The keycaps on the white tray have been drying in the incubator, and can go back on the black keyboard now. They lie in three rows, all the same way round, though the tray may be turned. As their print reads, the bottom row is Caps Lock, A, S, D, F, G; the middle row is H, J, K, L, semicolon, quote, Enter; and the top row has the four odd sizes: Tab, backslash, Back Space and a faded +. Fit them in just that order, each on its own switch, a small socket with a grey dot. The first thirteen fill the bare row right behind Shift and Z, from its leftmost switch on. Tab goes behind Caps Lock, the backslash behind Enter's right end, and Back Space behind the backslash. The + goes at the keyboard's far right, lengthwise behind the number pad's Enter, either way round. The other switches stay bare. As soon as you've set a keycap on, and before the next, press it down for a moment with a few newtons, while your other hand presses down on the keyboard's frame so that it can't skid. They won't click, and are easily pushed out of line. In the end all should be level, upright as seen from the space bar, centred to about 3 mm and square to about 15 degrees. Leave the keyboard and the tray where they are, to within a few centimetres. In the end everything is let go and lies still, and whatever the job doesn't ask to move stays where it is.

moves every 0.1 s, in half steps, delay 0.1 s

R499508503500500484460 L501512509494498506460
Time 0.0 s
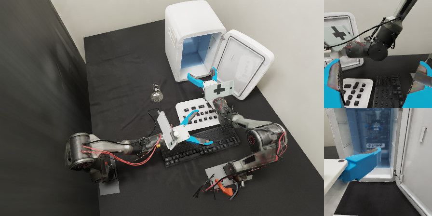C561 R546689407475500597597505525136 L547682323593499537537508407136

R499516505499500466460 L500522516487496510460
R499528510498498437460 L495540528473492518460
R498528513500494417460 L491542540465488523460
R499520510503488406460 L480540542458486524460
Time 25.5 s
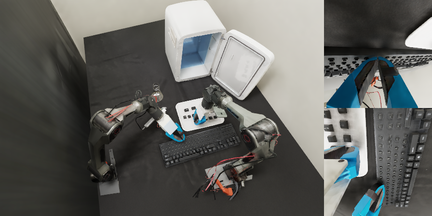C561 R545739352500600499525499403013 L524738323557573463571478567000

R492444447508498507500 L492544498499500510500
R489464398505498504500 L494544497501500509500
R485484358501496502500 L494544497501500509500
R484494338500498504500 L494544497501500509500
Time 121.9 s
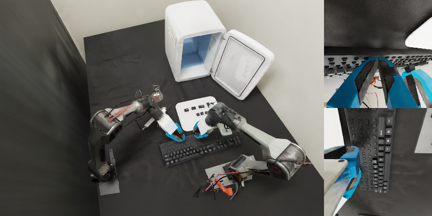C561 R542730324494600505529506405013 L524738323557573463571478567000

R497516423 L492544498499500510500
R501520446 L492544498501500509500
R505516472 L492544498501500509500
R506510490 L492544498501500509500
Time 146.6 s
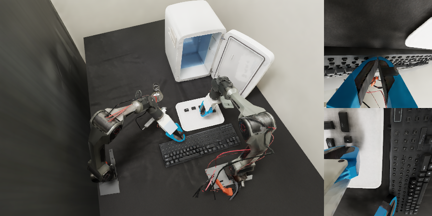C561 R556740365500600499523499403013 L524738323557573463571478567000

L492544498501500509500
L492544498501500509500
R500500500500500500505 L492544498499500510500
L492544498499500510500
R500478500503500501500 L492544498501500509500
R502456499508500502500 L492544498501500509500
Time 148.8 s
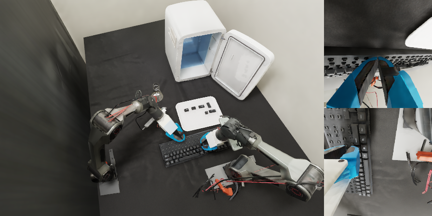C561 R551734315493600506529507405013 L524738323557573463571478567000

R495496503 L492544498499500510500
R495496503 L492544498501500509500
R497496502 L492544498501500509500
R497498502 L492544498501500509500
L492544498499500510500
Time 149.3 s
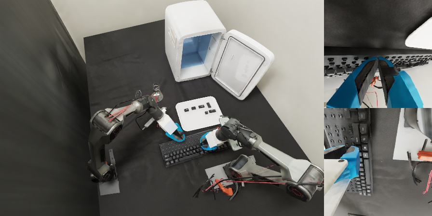C561 R551734316492599507529509405013 L524738323557573463571478567000

L492544498499500510500
L492544498501500509500
L492544498501500509500
R497504499499500498500 L492544498501500509500
R494508497498500497500 L492544498499500510500
R492512498495500496500 L492544498499500510500
R493510500 L492544498501500509500
R494512501495500496500 L492544498501500509500
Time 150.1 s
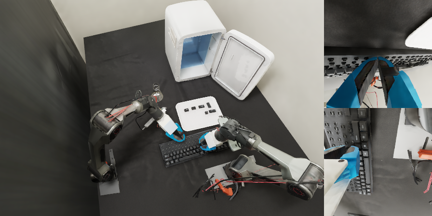C561 R549734315493600506529507405013 L524738323557573463571478567000

R494512501495500496500 L492544498501500509500
R494508501 L492544498499500510500
R495502503 L492544498499500510500
R495498503 L492544498501500509500
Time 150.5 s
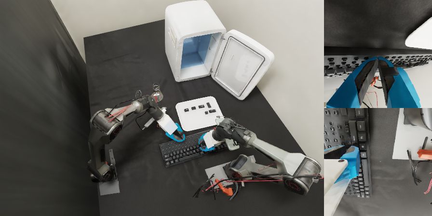C561 R549737315495600503529504404013 L524738323557573463571478567000

R497498502 L492544498501500509500
R498498504 L492544498501500509500
R498498504 L492544498499500510500
L492544498499500510500
L492544498501500509500
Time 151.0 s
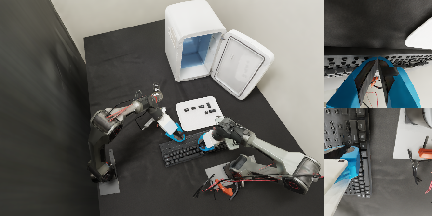C561 R549736315495600503529504404013 L524738323557573463571478567000

L492544498501500509500
L492544498501500509500
L492544498499500510500
R501500497500500500514 L492544498499500510500
R502500499500500500506 L492544498501500509500
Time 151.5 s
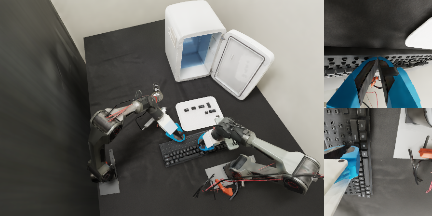C561 R549736315495600503529504404017 L524738323557573463571478567000

L492544498501500509500
L492544498501500509500
L492544498499500510500
L492544498499500510500
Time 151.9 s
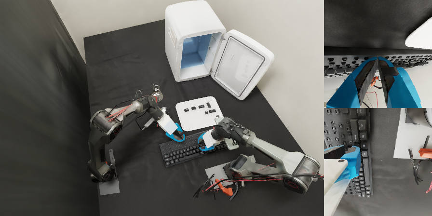C561 R548736315495600503529504404019 L524738323557573463571478567000

L492544498501500509500
R499496498497500495500 L492544498501500509500
R499492498492500491500 L492544498501500509500
R500494500493500492500 L492546498499500510500
R503496501495500496500 L492546498499500510500
R504500500 L492544498501500509500
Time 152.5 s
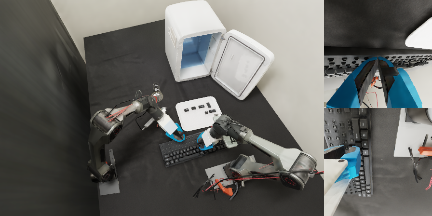C561 R548735315498600501530501404019 L524738323557573463571478567000

L492544498501500509500
L492544498501500509500
L492544498499500510500
L492544498499500510500
L492544498501500509500
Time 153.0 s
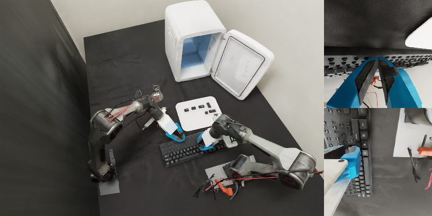C561 R548735315499600500530501405019 L524738323557573463571478567000

L492544498501500509500
L492544498501500509500
R502502503507500500487 L492544498499500510500
R507502508513500502487 L492544498499500510500
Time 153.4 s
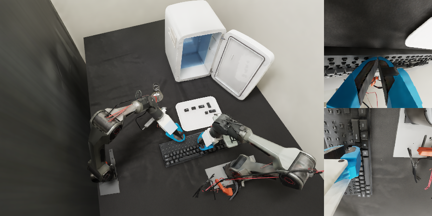C561 R548735315499600500530501405011 L524738323557573463571478567000

R507508508512502500500 L492544498501500509500
R505516504507502500500 L492544498501500509500
R499516503 L492544498501500509500
R498516501 L492544498499500510500
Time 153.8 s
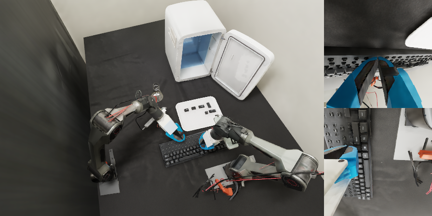C561 R550736316499600504529504404003 L524738323557573463571478567000

R498516501 L492544498499500510500
R500514500 L492544498501500509500
R500510500 L492544498501500509500
R500508500 L492544498501500509500
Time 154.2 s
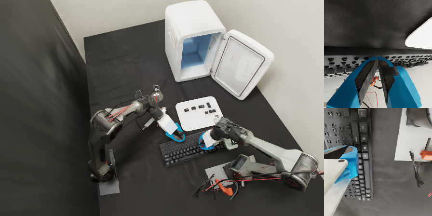C561 R549737316499600504529505404003 L524738323557573463571478567000

R500508500 L492544498499500510500
R502508499 L492546498499500510500
R502508499 L492546498501500509500
R500508500 L492544498501500509500
R500508500 L492544498501500509500
R502508499 L492546498499500510500
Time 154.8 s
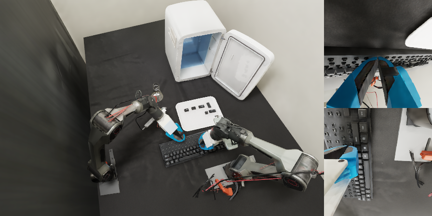C561 R549737316499600505529505404003 L524738323557573463571478567000

R500490500499500503526 L492546498499500510500
R498474501497498506526 L492546498501500509500
R507464517499500505514 L492546498501500509500
R512458532501502509500 L492546498499500510500
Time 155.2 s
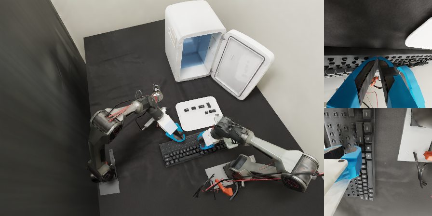C561 R550735318497600505529506405028 L524738323557573463571478567000

R515464577500504504500 L492544498499500510500
R519476609497506499500 L492544498499500510500
R520486627495506496500 L492544498501500509500
R523494632496508498500 L492544498501500509500
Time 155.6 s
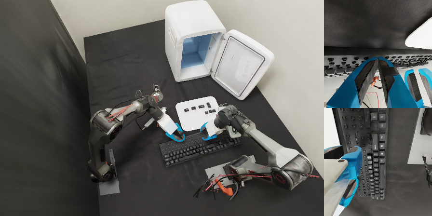C561 R554732334499600504525504403028 L524738323557573463571478567000

R526492633498508501500 L492544498501500509500
R526492636501508502500 L492544498501500509500
R522496621502506503500 L492544498499500510500
R517500606502506503500 L492544498499500510500
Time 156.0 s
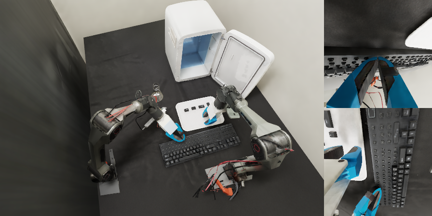C561 R559732356500600503520503402028 L524738323557573463571478567000

R512506572499504503500 L492544498501500509500
R504510551 L492542498501500509500
R499506526 L492542498501500509500
R496498514 L492544498499500510500
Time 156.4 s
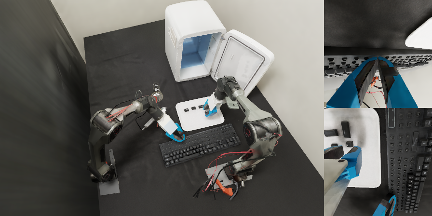C561 R561736365500600502519502402028 L524738323557573463571478567000

R494492510 L492542498499500510500
R493490508 L492542498501500509500
R493490508 L492542498501500509500
R495490507 L492542498501500509500
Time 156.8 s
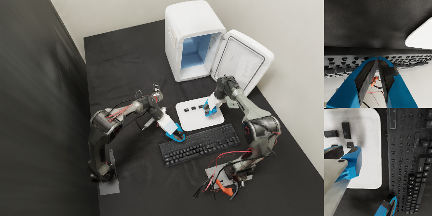C561 R561736366500600502519502402028 L524738323557573463571478567000

R494492506 L492542498501500509500
R497496502 L492542498501500509500
L492542498499500510500
L492542498499500510500
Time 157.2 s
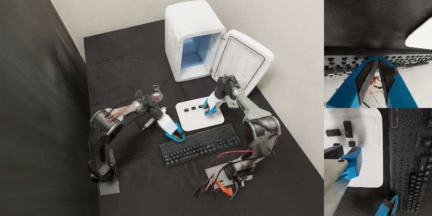C561 R560735366499600503518503402028 L524738323557573463571478567000

L492542498501500509500
L492542498501500509500
R505506501499500498500 L492542498501500509500
R511514503496500498500 L492542498501500509500
R514518504 L492544498501500509500
R514520504 L492542498499500510500
R510516501 L492544498499500510500
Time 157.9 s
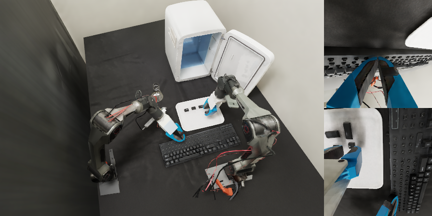C561 R562736367499600501518502402028 L524738323557573463571478567000

R508516502496500498500 L492542498501500509500
R509522499 L492542498501500509500
R510524497494500497500 L492544498501500509500
R508516498 L492544498501500509500
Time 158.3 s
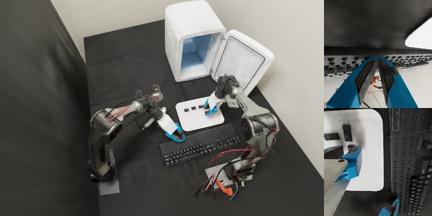C561 R562739367499600500518500402028 L524738323557573463571478567000

R506510499 L492544498501500509500
R504506500 L492544498499500510500
R503504501 L492544498499500510500
R503504501 L492544498501500509500
R503504501 L492544498501500509500
R503504501 L492544498501500509500
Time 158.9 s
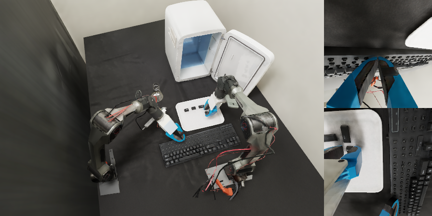C561 R563740367500600499518499402028 L524738323557573463571478567000

L492544498499500510500
L492544498499500510500
L492544498501500509500
L492544498501500509500
R503500501500500500481 L492544498501500509500
R503500501500500500481 L492544498499500510500
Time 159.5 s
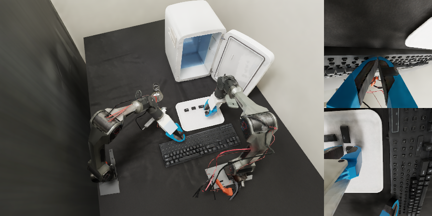C561 R563740367500600498518499402019 L524738323557573463571478567000

R503500501500500500491 L492544498499500510500
L492544498501500509500
L492544498501500509500
L492544498501500509500
R500500500500500500505 L492544498499500510500
L492544498499500510500
R500478500505500501500 L492544498501500509500
R499456498510500501500 L492544498501500509500
R495448475511498503500 L492544498501500509500
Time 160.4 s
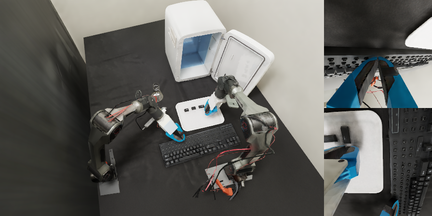C561 R563738368499600501518501402013 L524738323557573463571478567000

R491452449506496503500 L492544498499500510500
R486474404500494500500 L492544498499500510500
R478492370493490500500 L492544498501500509500
R474502351493490500500 L492544498501500509500
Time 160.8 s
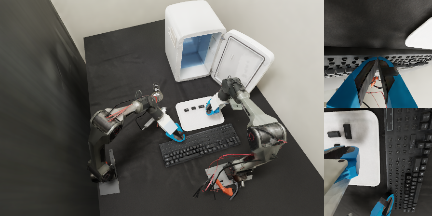C561 R561731358498600506521506402013 L524738323557573463571478567000

R474504348496492500500 L492544498501500509500
R477504349500492504500 L492544498501500509500
R478504351504492507500 L492544498499500510500
R481508368504492507500 L492546498499500510500
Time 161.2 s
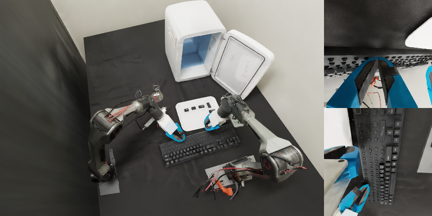C561 R557730335496600507528508404013 L524738323557573463571478567000

R483512383502494508500 L492544498501500509500
R489518414501498506500 L492544498501500509500
R493522437 L492546498501500509500
R497518463 L492544498499500510500
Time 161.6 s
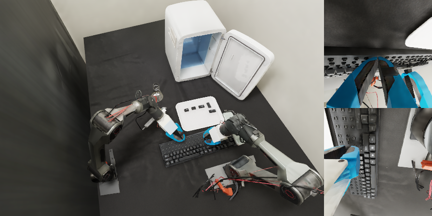C561 R555732320493599509531511405013 L524738323557573463571478567000

R500512479 L492544498499500510500
R499506491 L492544498501500509500
R501504495 L492544498501500509500
R501506495 L492544498501500509500
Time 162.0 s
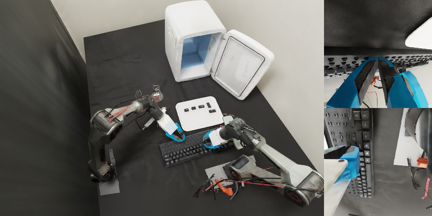C561 R555733318493599509530511405013 L524738323557573463571478567000

R501506495 L492546498499500510500
R501504495 L492544498499500510500
R502502496 L492544498501500509500
L492544498501500509500
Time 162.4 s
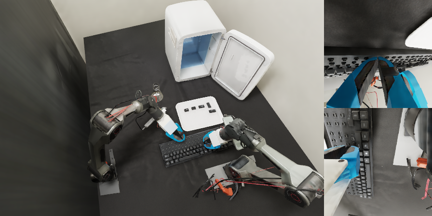C561 R555733317493599509530511405013 L524738323557573463571478567000

L492544498501500509500
L492544498499500510500
L492544498499500510500
R496506498497500499500 L492544498501500509500
R494510497 L492544498501500509500
R491514496495500499500 L492544498501500509500
R492512498 L492544498499500510500
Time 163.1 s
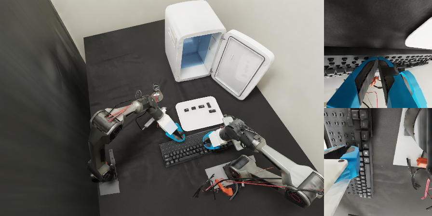C561 R554734317492599509530511405013 L524738323557573463571478567000

R492512498494502497500 L492544498499500510500
R491514496493502495500 L492544498501500509500
R494512497495502496500 L492544498501500509500
R494504501 L492544498501500509500
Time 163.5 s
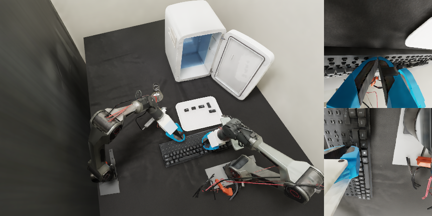C561 R554736316495600505529507405013 L524738323557573463571478567000

R496500505 L492544498499500510500
R498500504 L492546498499500510500
R498500504 L492544498501500509500
R496500505 L492544498501500509500
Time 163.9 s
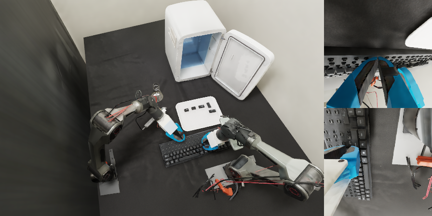C561 R553736316495600506529507405013 L524738323557573463571478567000

R495498503 L492544498501500509500
R495498503 L492544498499500510500
R498496504 L492544498499500510500
R498498504 L492544498501500509500
L492544498501500509500
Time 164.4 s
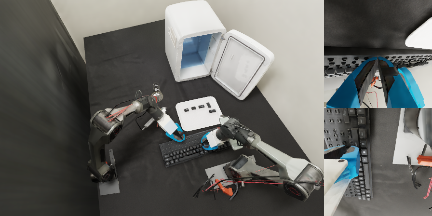C561 R553736317495600506529507405013 L524738323557573463571478567000

L492544498501500509500
L492544498499500510500
L492544498499500510500
R500500500500498500514 L492544498501500509500
R500500500500498500506 L492544498501500509500
L492544498501500509500
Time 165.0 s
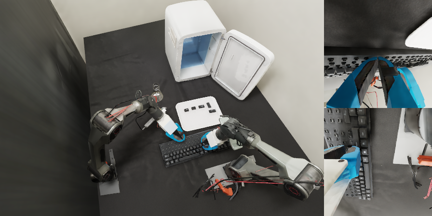C561 R553736317495600506529507405021 L524738323557573463571478567000

L492544498499500510500
L492544498499500510500
L492544498499500510500
L492544498501500509500
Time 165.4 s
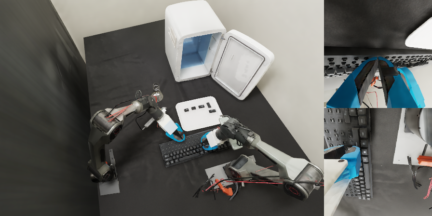C561 R553736317495600506530507405019 L524738323557573463571478567000

R500496500494500497500 L492544498501500509500
R500494500488502491500 L492544498501500509500
R502496496491502492500 L492544498499500510500
R507500492492502493500 L492544498499500510500
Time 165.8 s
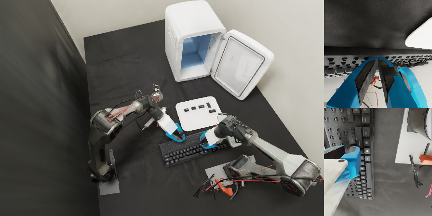C561 R552736318497600502531503405019 L524738323557573463571478567000

R509502488495502496500 L492544498501500509500
R508500491 L492544498501500509500
R507500492 L492544498501500509500
R508500493 L492544498499500510500
